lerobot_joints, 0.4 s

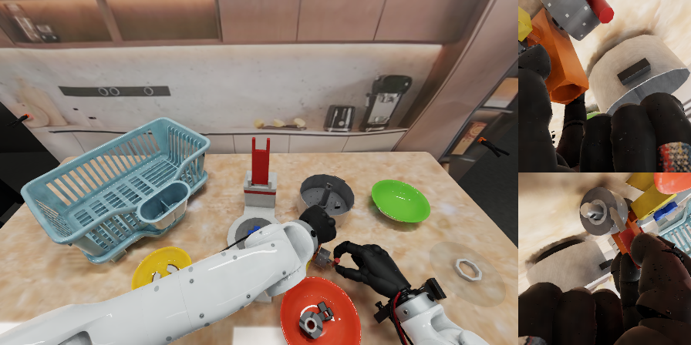R joints -113 -62 87 -95 -40 -20 -9, 388 -184 88, 21 90 -38, -98 20 -6, 9, tips 3 -142 180, -3 -157 180, -10 -141 106, 3 -138 95, 18 -131 88. L joints 53 -82 -19 -79 78 4 -27, 437 -153 78, -11 -20 -97, 85 -53 2, 25, tips -4 135 182, -2 172 178, -14 141 92, 4 140 85, 17 139 82. Camera 170 -9 615, 70 1 -71, 1 -100 0
{"right_j1.pos": -113.0, "right_j2.pos": -62.1, "right_j3.pos": 86.5, "right_j4.pos": -94.7, "right_j5.pos": -40.5, "right_j6.pos": -20.4, "right_j7.pos": -9.1, "right_grip.pos": 10, "right_thumb_x.pos": 2.5, "right_thumb_y.pos": -141.7, "right_thumb_z.pos": 179.9, "right_index_x.pos": -2.7, "right_index_y.pos": -157.0, "right_index_z.pos": 179.8, "right_middle_x.pos": -9.5, "right_middle_y.pos": -140.5, "right_middle_z.pos": 106.0, "right_ring_x.pos": 3.0, "right_ring_y.pos": -137.5, "right_ring_z.pos": 94.9, "right_little_x.pos": 18.4, "right_little_y.pos": -130.7, "right_little_z.pos": 87.8, "left_j1.pos": 52.8, "left_j2.pos": -82.0, "left_j3.pos": -19.1, "left_j4.pos": -79.2, "left_j5.pos": 77.9, "left_j6.pos": 4.2, "left_j7.pos": -26.5, "left_grip.pos": 27, "left_thumb_x.pos": -4.1, "left_thumb_y.pos": 134.8, "left_thumb_z.pos": 181.6, "left_index_x.pos": -2.2, "left_index_y.pos": 171.6, "left_index_z.pos": 177.9, "left_middle_x.pos": -14.4, "left_middle_y.pos": 140.5, "left_middle_z.pos": 92.0, "left_ring_x.pos": 3.7, "left_ring_y.pos": 140.1, "left_ring_z.pos": 85.0, "left_little_x.pos": 17.1, "left_little_y.pos": 139.1, "left_little_z.pos": 81.6}

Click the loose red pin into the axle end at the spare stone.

{"right_j1.pos": -111.1, "right_j2.pos": -62.2, "right_j3.pos": 86.2, "right_j4.pos": -92.9, "right_j5.pos": -40.6, "right_j6.pos": -21.3, "right_j7.pos": -9.1, "right_grip.pos": 0, "right_thumb_x.pos": 2.4, "right_thumb_y.pos": -141.8, "right_thumb_z.pos": 179.9, "right_index_x.pos": -2.7, "right_index_y.pos": -157.0, "right_index_z.pos": 179.8, "right_middle_x.pos": -9.5, "right_middle_y.pos": -140.5, "right_middle_z.pos": 106.0, "right_ring_x.pos": 3.0, "right_ring_y.pos": -137.5, "right_ring_z.pos": 94.9, "right_little_x.pos": 18.3, "right_little_y.pos": -130.8, "right_little_z.pos": 87.6, "left_j1.pos": 52.8, "left_j2.pos": -82.0, "left_j3.pos": -19.1, "left_j4.pos": -79.1, "left_j5.pos": 77.8, "left_j6.pos": 4.1, "left_j7.pos": -26.8, "left_grip.pos": 6, "left_thumb_x.pos": -4.4, "left_thumb_y.pos": 134.8, "left_thumb_z.pos": 181.6, "left_index_x.pos": -2.4, "left_index_y.pos": 172.0, "left_index_z.pos": 178.1, "left_middle_x.pos": -14.5, "left_middle_y.pos": 140.6, "left_middle_z.pos": 91.9, "left_ring_x.pos": 3.7, "left_ring_y.pos": 140.1, "left_ring_z.pos": 85.0, "left_little_x.pos": 17.1, "left_little_y.pos": 139.1, "left_little_z.pos": 81.6}
